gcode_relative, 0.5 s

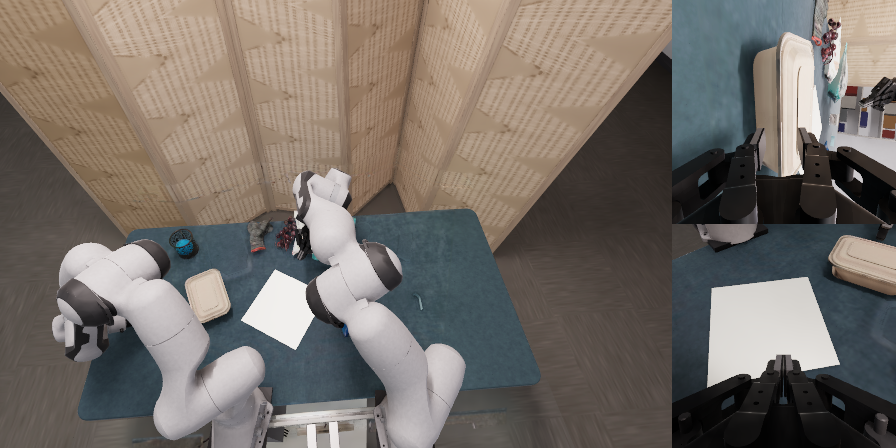R 475 93 143, -56 41 -72, 59 81 1, 1. L 304 523 64, 41 -81 -42, 20 -36 91, 30. Camera -128 -32 1223, 57 1 -82, 2 -100 1

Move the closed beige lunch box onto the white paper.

T1 G91 G1 X0.0 Y-0.4 Z0.2 A0.0 B0.0 C0.0 S0.2
T2 G91 G1 X0.5 Y0.6 Z-0.2 A0.0 B0.0 C0.0 S29.9
